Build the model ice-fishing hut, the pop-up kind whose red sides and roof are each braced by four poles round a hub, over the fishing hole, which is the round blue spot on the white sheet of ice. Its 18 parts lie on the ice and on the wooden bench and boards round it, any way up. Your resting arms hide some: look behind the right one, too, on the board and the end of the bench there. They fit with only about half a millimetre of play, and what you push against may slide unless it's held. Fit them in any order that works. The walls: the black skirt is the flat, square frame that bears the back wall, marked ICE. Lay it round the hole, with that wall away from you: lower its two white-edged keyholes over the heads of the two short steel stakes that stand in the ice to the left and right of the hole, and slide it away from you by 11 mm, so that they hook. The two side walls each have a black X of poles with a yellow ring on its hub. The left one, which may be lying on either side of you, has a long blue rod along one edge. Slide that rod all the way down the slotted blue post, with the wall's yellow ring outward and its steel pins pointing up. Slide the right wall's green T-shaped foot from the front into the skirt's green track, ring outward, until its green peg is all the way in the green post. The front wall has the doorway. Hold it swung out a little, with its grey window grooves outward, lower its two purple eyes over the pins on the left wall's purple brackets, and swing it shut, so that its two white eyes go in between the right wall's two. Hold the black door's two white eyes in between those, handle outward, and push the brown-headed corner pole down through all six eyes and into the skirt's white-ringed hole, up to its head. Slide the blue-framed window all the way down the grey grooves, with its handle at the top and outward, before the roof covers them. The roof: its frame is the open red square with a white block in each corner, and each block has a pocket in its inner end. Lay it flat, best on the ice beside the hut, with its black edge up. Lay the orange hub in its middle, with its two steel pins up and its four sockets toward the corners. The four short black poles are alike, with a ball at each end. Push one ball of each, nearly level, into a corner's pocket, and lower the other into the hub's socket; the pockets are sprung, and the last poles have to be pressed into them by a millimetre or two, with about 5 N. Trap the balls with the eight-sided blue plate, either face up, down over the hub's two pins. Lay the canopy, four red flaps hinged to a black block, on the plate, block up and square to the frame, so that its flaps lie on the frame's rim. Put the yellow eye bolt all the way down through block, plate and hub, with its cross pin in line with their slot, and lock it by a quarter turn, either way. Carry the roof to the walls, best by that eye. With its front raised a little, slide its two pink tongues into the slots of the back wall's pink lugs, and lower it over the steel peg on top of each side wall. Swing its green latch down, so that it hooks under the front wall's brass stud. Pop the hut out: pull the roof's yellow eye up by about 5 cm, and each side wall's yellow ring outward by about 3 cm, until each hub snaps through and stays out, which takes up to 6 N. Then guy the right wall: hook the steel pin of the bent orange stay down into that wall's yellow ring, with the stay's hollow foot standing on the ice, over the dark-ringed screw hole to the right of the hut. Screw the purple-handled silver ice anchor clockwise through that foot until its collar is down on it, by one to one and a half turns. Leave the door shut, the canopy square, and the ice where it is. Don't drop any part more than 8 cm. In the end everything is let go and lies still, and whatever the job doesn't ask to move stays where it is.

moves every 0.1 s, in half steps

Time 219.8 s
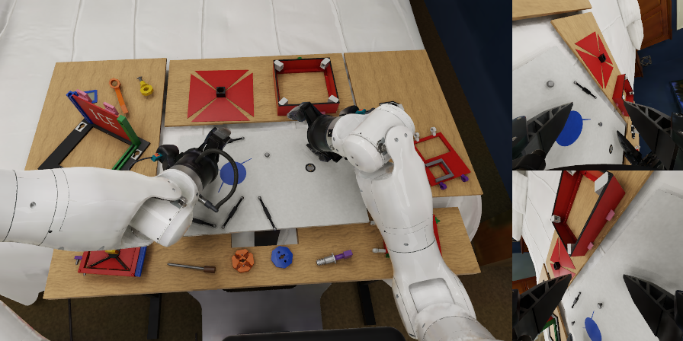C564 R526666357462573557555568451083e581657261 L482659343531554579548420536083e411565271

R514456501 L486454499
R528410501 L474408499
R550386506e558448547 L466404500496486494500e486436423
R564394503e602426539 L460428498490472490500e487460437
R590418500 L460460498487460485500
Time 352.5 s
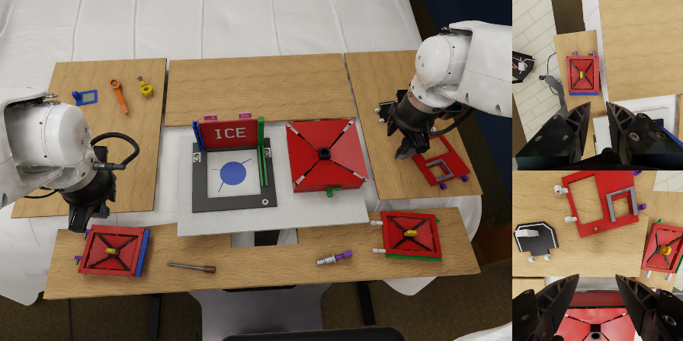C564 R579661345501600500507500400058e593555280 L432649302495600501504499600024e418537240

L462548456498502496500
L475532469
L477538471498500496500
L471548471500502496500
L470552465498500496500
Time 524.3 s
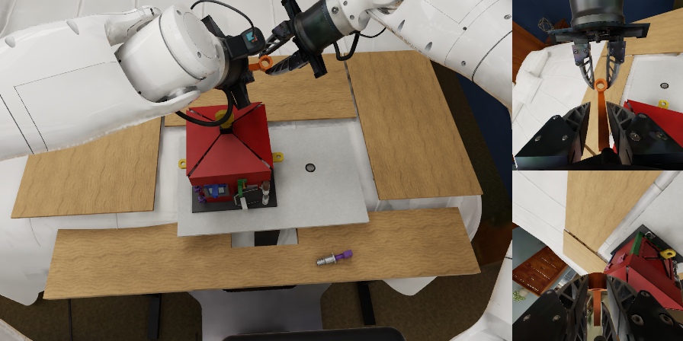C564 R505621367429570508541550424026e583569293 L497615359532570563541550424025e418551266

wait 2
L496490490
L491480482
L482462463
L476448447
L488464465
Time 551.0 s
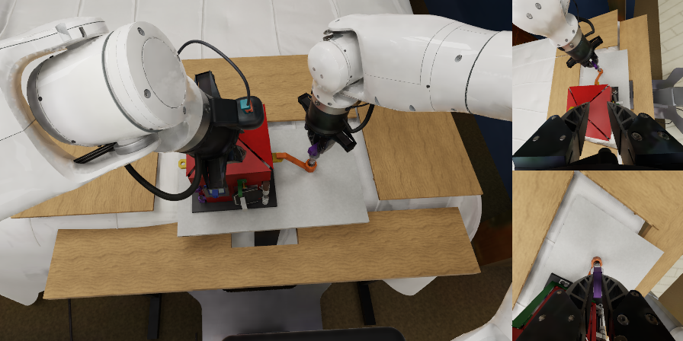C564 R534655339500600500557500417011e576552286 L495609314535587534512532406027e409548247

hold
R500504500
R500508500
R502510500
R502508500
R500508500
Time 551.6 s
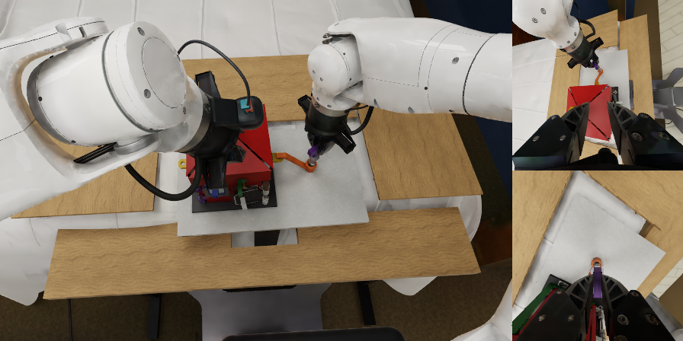C564 R534656339500600500557500418011e576553286 L495609314535587534512532406027e409548247

R500510500
R500506500
hold
hold
hold
R500508500
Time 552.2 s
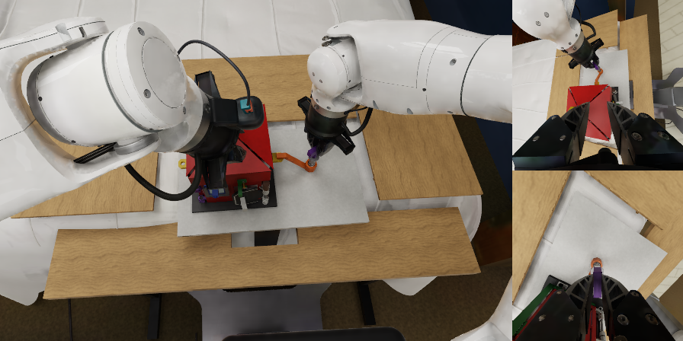C564 R534657339500600500557500418011e576553287 L495609314535587534512532406027e409548247

R500514500
R502516498
R502514498
R500510498
R500510498
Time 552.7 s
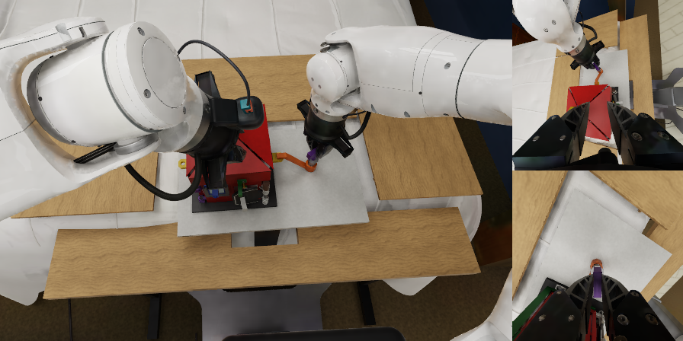C564 R534660339500600500556500417011e575554288 L495609314535587534512532406027e409548247

R500510498
R500510498
R500510498
R500506498
R500506498
R502506498
R502506498
R500506498
R500506498
R500506498
R500506498
R500506498
R500506498
R500506498
R500506498
R500506498
R500506500500536500491
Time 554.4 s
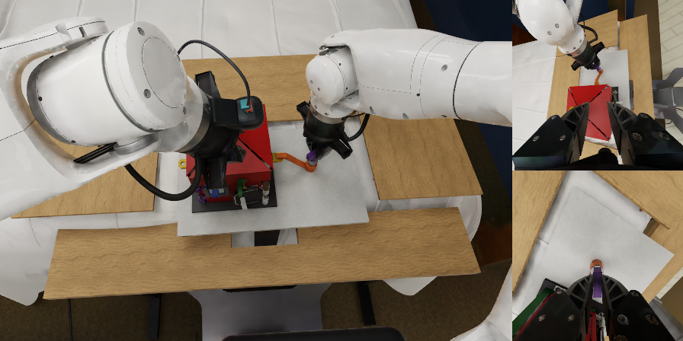C564 R534661339500600500552500414011e576555288 L495609314535587534512532406027e409548247

R500506500500572500491
R502508500500582502491
R502506502502582502491
R500504502502582500491
R500504502500580500491
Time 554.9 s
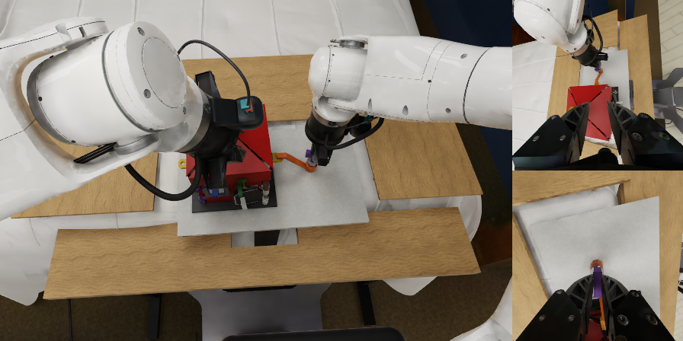C564 R534662339500600501479501402011e579556288 L495609314535587534512532406027e409548247

R502504502500580502491
R502504500500582502491
R500504500500582500491e476476493
R502504500500584500491e435446485
R504504500502592498490e413436480
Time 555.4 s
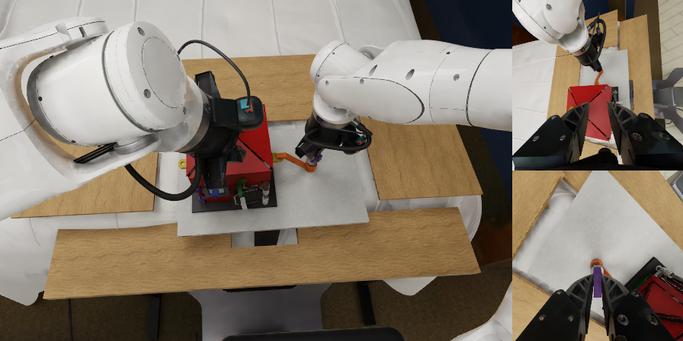C564 R533662340499600501422500437011e578555287 L495609314535587534512532406027e409548247

R508504496500602498490e409444480
R508504494498608498491e411454480
R508504494498610498491e417464482
R506504492498608498491e427474485
R506504492498606498491e443484487
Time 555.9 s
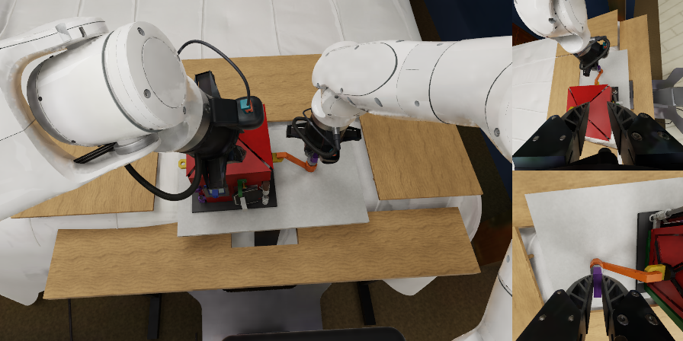C564 R534663340500600502400500504010e563547284 L495609314535587534512532406027e409548247

R504504490498600498491
R502504490498590500491
R500504492498582500491
R498504492498582502491
R496504494498582502491
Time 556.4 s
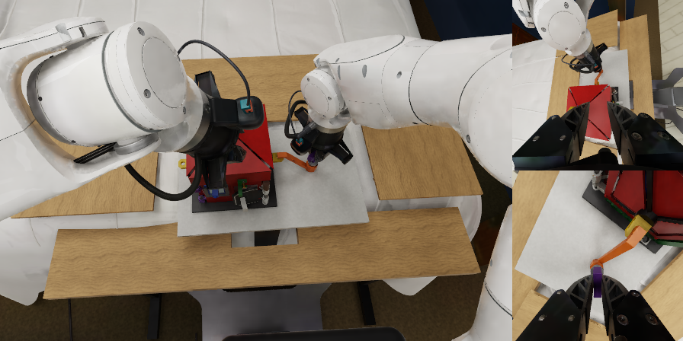C564 R535663340502600501438500578011e557546283 L495609314535587534512532406027e409548247

R496504494498580502491
R496504494500580500491e520510511
R494504496500582500491e527512513
R494504496500582504491
R494504496500582504491
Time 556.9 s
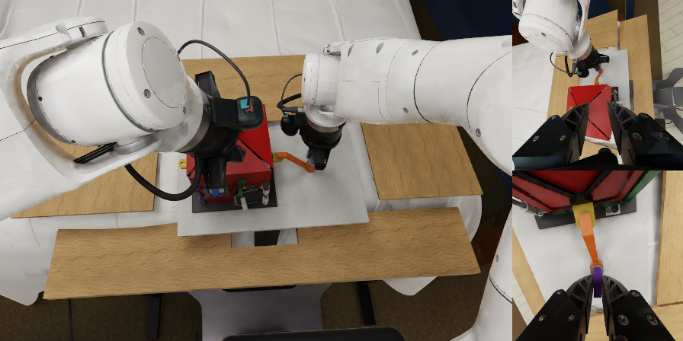C564 R535663338502600500518500598011e560548285 L495609314535587534512532406027e409548247

R494504498500582502491
R492504500500580502491
R494504500500580502491
R494504500500582502491
R496504500500582502490
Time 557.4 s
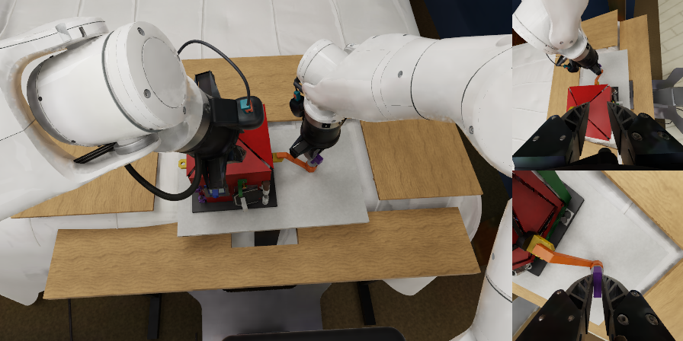C564 R535664338501600499577500564011e560549286 L495609314535587534512532406027e409548247

R496504500502582500490
R498504500502548498490
R500502500500512498490
hold
hold
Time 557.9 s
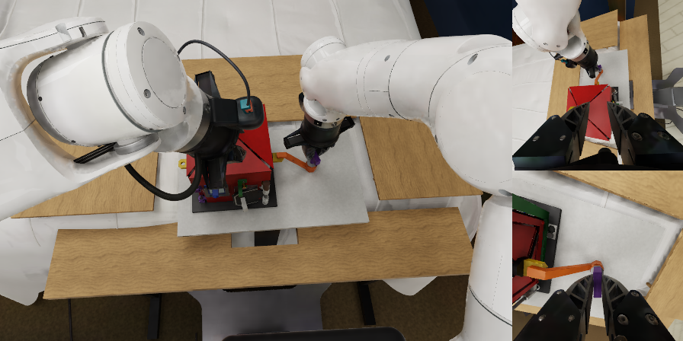C564 R534664338501600499594500533011e552548284 L495609314535587534512532406027e409548247

hold
R500502500500502502540
R500502500500500500540
R500502498500500500535
R500500498500500500515
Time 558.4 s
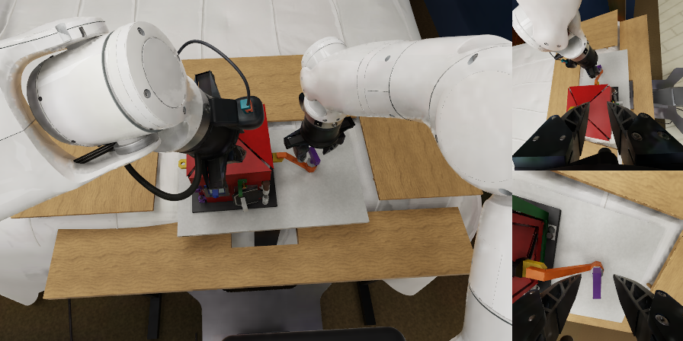C564 R534664338500600499594500533052e553548284 L495609314535587534512532406027e409548247

hold
hold
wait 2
R498498502500456500500
R498498504502410500500
R492500500500390502500
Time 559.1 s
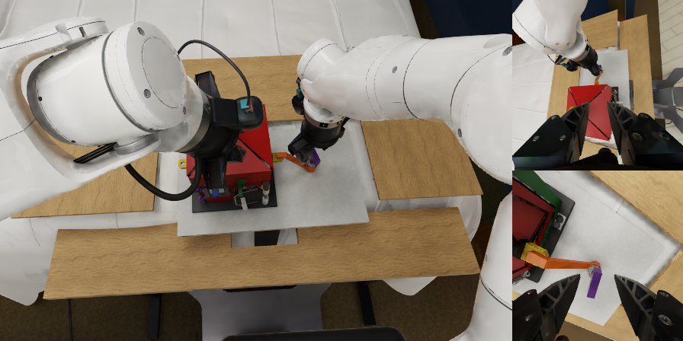C564 R535664339502600500583498556054e557549285 L495609314535587534512532406027e409548247

R492500498498380502500
R494500496498370502500
R498500494496362500500
R505500488496360496500
R511498488496366494500
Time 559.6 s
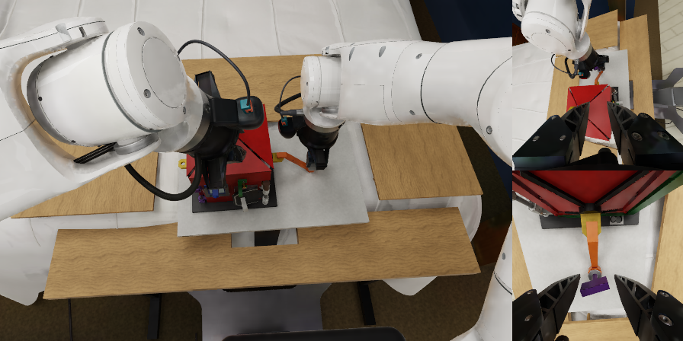C564 R533664339499600501485499599054e563549285 L495609314535587534512532406027e409548247

R510500492498382494500e522502499
R506500500500394498500e530506501
R496500498498398502500
R500500498500398500500
R502500500500398500500
